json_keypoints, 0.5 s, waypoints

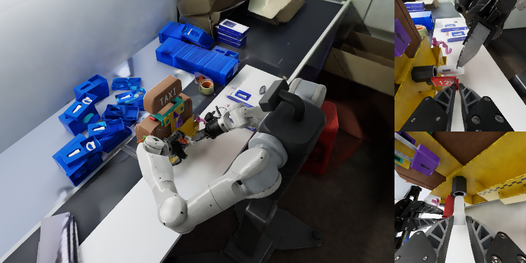R 375 -3 117, 63 54 -56, -3 -70 -71, 24. L 394 47 114, -12 -76 -64, -99 17 -1, 5. Camera -124 705 1227, 36 -53 -77, -83 -56 0
{"right": {"points": [299.5, -68.6, 184.5, 375.2, 11.8, 132.9, 373.9, -18.7, 101.8]}, "left": {"points": [408.7, 137.9, 191.6, 381.8, 49.4, 114.1, 406.3, 45.1, 114.5]}}

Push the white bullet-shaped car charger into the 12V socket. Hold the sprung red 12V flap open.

{"right": {"points": [306.5, -66.1, 184.9, 381.1, 5.7, 123.4, 380.4, -8.4, 109.3]}, "left": {"points": [408.7, 137.7, 191.4, 384.3, 48.7, 114.0, 404.0, 45.3, 114.3]}}
